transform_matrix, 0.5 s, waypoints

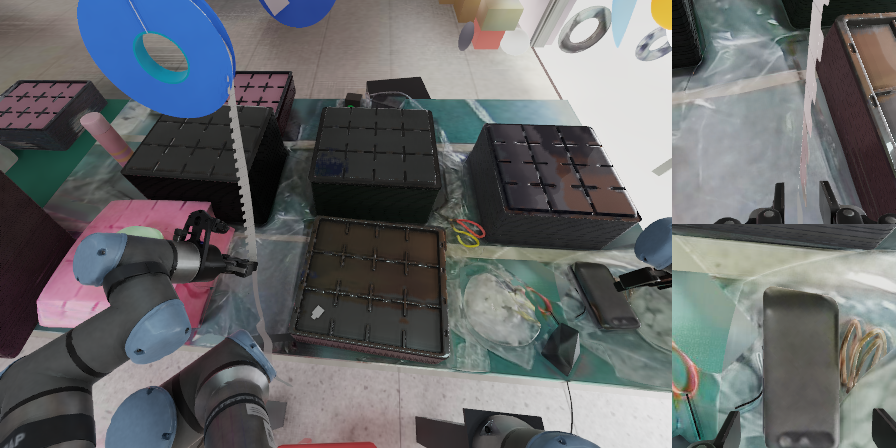R 346 -622 119, 8 1 -100, 12 -99 0, 87. L 322 262 143, 38 -33 -86, -29 -93 22, 27. Camera 66 1 750, 53 9 -84, 9 -99 -4
right matrix: 0.989 0.122 0.082 0.346 0.121 -0.993 0.011 -0.622 0.083 -0.001 -0.997 0.119; gripper: 0.087
left matrix: 0.876 -0.294 0.382 0.322 -0.167 -0.929 -0.330 0.262 0.452 0.225 -0.863 0.143; gripper: 0.027

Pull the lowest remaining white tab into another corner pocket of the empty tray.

right matrix: 0.989 0.122 0.083 0.346 0.121 -0.993 0.012 -0.622 0.084 -0.001 -0.996 0.119; gripper: 0.088
left matrix: 0.877 -0.294 0.381 0.322 -0.167 -0.929 -0.331 0.261 0.451 0.227 -0.863 0.142; gripper: 0.000
